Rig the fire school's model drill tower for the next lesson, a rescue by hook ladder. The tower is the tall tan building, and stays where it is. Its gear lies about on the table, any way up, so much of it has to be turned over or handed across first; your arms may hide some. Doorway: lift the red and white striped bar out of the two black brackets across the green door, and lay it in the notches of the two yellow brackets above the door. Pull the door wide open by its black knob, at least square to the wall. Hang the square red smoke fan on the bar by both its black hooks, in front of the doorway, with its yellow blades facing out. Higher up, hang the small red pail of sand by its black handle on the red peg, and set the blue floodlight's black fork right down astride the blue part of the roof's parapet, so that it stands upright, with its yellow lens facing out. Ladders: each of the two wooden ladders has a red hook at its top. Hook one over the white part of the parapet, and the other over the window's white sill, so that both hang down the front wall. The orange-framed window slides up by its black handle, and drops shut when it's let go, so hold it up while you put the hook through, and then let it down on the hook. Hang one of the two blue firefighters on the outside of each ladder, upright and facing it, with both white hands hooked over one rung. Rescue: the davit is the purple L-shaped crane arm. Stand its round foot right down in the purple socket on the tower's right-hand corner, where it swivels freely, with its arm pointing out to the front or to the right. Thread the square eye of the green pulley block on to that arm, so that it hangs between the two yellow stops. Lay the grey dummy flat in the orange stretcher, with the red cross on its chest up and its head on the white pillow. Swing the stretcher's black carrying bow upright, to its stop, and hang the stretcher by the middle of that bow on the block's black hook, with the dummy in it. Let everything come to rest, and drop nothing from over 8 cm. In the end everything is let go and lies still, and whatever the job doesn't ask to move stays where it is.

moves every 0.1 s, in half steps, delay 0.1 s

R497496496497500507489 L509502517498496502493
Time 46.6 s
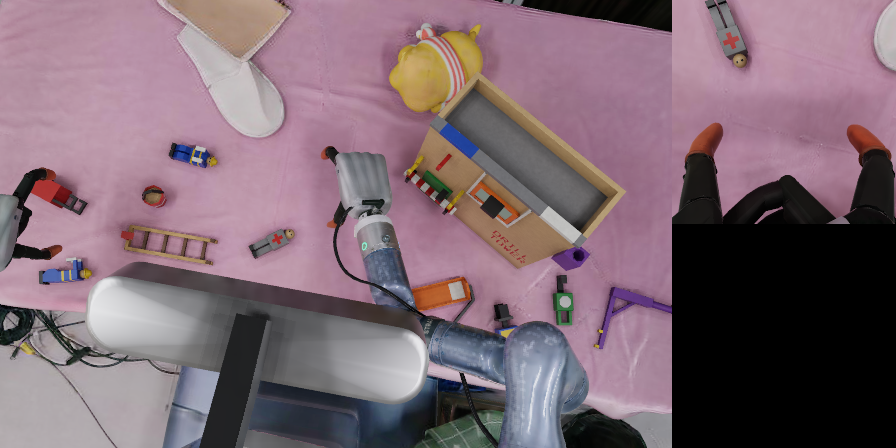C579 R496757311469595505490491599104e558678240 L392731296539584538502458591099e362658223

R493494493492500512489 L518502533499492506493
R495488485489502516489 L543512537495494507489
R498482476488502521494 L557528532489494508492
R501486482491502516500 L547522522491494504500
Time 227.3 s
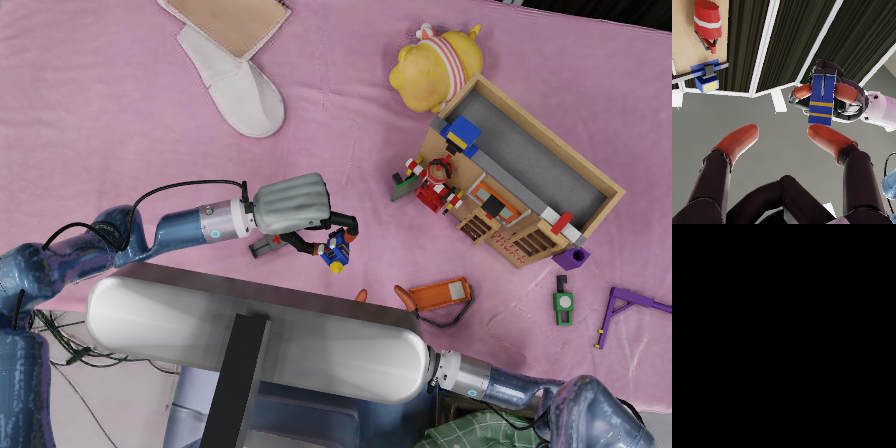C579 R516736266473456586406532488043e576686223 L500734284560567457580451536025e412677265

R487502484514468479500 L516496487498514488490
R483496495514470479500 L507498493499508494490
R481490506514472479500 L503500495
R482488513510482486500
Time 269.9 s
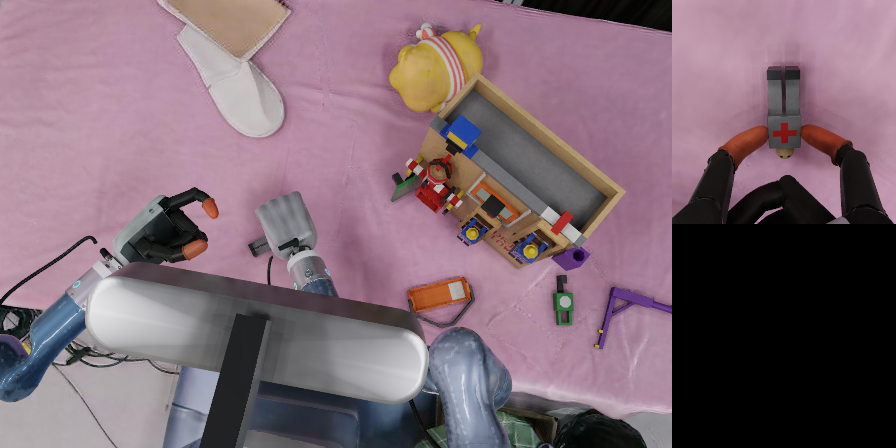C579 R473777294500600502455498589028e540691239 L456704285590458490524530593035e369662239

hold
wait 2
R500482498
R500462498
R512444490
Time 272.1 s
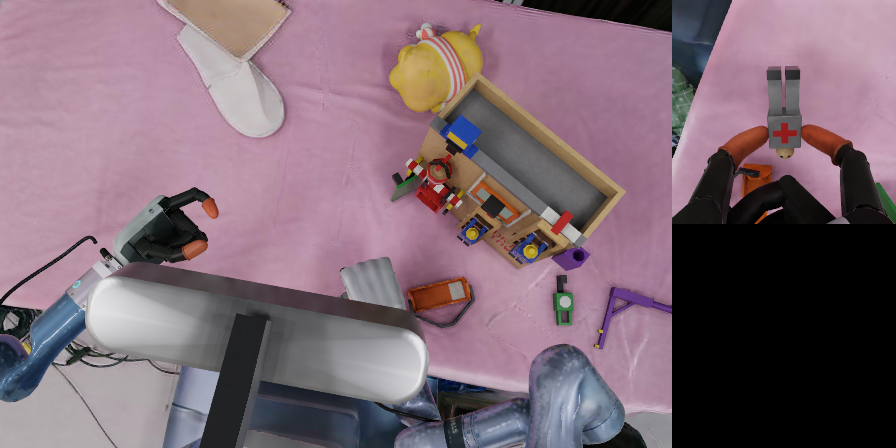C579 R509765266500600501466499594028e569683231 L456704285590458490524530593035e369662239

R553492498502506500490
R563488499502506500490
R583488497502508498490
R551488499
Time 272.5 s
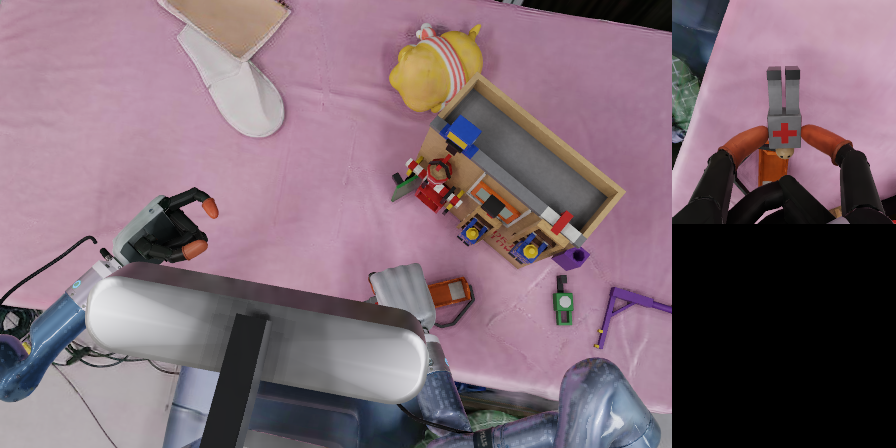C579 R520764264500600501470499595028e576679227 L456704285590458490524530593035e369662239

R552490505502506498490
R561488509500506500490
R581488511502508498490
R555490510504506497490
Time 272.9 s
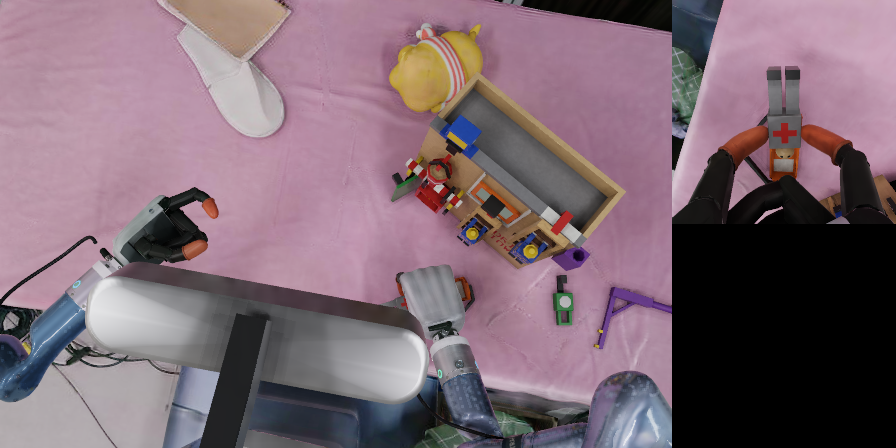C579 R531763264499600501474499596028e582673223 L456704285590458490524530593035e369662239

R554494515502506498490
R557496520
R565496523502506498490
R544508518502506498490
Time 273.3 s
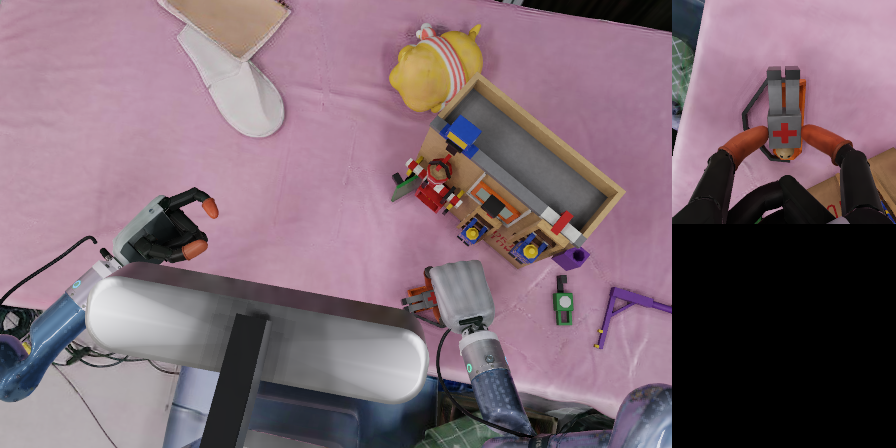C579 R541762266499600501477499597028e585668221 L456704285590458490524530593035e369662239

R530516517
R521518514
R514512510
R507512505
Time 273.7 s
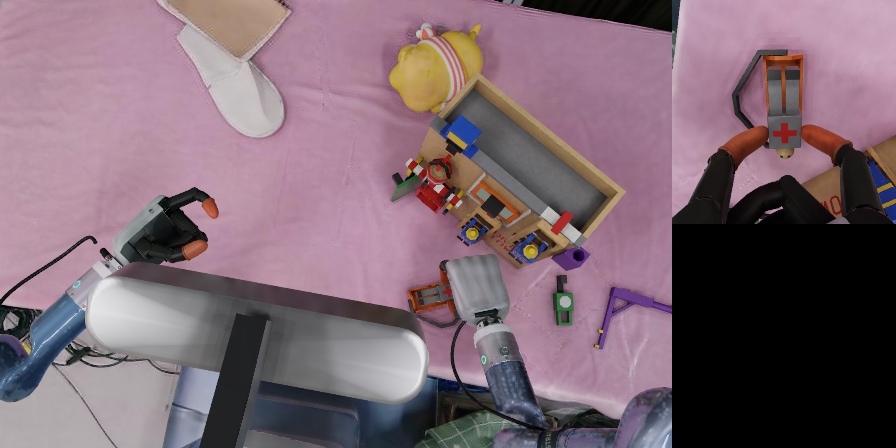C579 R547765269500600501479499598028e586668220 L456704285590458490524530593035e369662239

R501512504
R500512502
R500510502
R502510502
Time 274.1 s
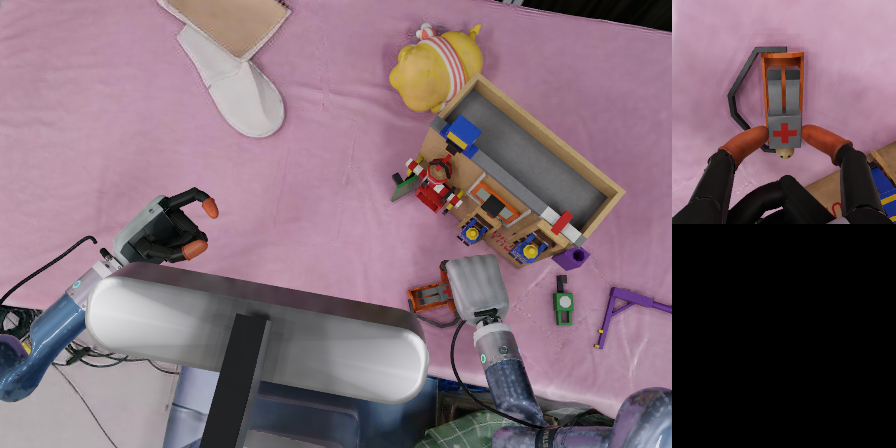C579 R547768269500600501479499598028e585670220 L456704285590458490524530593035e369662239

R503508504
R503508504
R501506504
hold
